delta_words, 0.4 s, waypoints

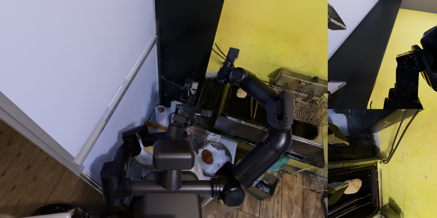R 363 837 765, 38 75 54, 87 -10 -48, 73. L 144 734 657, 23 -61 76, 42 77 48, 96. Camera 1415, 0 84 55, 100 0 0

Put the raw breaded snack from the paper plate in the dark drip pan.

R right 0 tipaway 0 open 1 L left 86 up 45 near 13 tipnear 10 cw 5 tipright 16 close 1
